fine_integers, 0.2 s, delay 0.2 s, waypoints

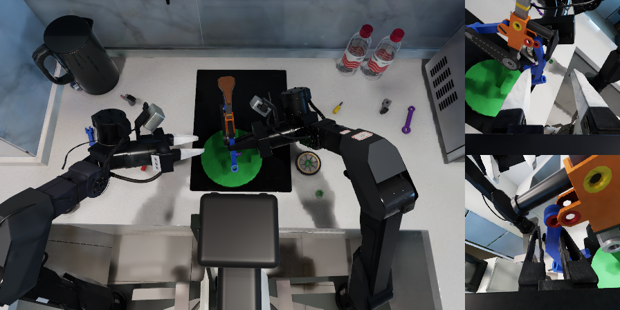R 341 -26 216, -19 97 -12, 71 5 -70, 13. L 328 63 275, 20 -93 -31, -79 -34 50, 39. Camera 74 -20 929, 32 0 -95, -4 -100 -1
34091,-2572,21624,-15083,-8081,-4447,1303,32783,6335,27518,18193,-7675,8259,3931

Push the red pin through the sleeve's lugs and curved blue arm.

34491,-2587,21624,-15128,-8085,-4491,0,32841,6254,27611,18259,-7662,8271,3922
